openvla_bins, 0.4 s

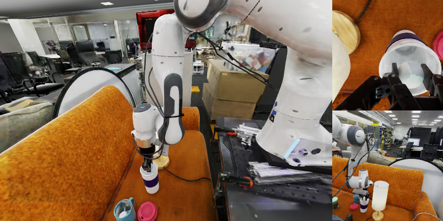R -84 288 675, 2 88 48, -11 48 -87, 38. Camera 718, -4 -89 -46

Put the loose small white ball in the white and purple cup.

128 135 132 127 128 128 129
